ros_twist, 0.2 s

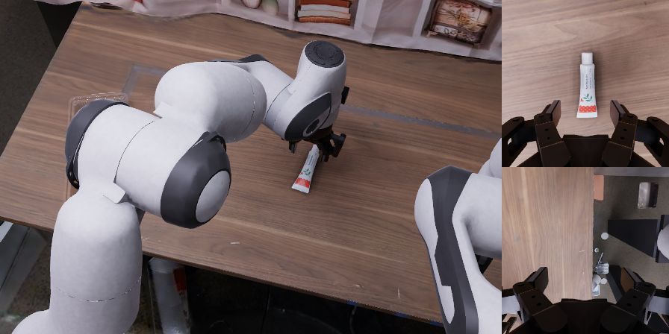R 330 -260 307, -2 0 -100, -100 2 2, 85. L 572 28 92, 0 0 -100, -15 -99 0, 59. Camera -128 -7 1252, 48 11 -87, 23 -97 0

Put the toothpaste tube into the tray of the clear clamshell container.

right_twist: {linear: {x: 0.000, y: 0.000, z: 0.000}, angular: {x: 0.00, y: 0.00, z: 0.00}}
right_gripper: {position: 0.085}
left_twist: {linear: {x: 0.037, y: -0.019, z: -0.132}, angular: {x: 0.00, y: 0.00, z: 0.03}}
left_gripper: {position: 0.051}
